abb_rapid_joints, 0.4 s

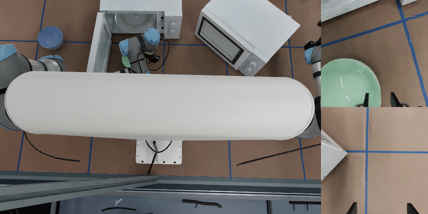R joints 90 -92 92 -88 131 1, 481 -837 176, 0 -9 -100, 1 -100 9, 87. L joints -30 -137 -92 -77 -105 -51, 450 94 87, 5 16 -99, -26 -95 -17, 43. Camera -167 -12 1445, 24 1 -97, 2 -100 -1
T_ROB_R: MoveAbsJ [90.1,-92.2,92.3,-88.2,131.3,0.9], vmax, fine, tool0;
T_ROB_R: g_MoveTo 87.5;
T_ROB_L: MoveAbsJ [-30.2,-136.6,-91.6,-76.8,-105.0,-50.6], vmax, fine, tool0;
T_ROB_L: g_MoveTo 42.9;

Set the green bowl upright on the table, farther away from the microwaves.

T_ROB_L: MoveAbsJ [-30.0,-136.0,-90.5,-78.5,-104.9,-50.9], vmax, fine, tool0;
T_ROB_L: g_MoveTo 34.8;
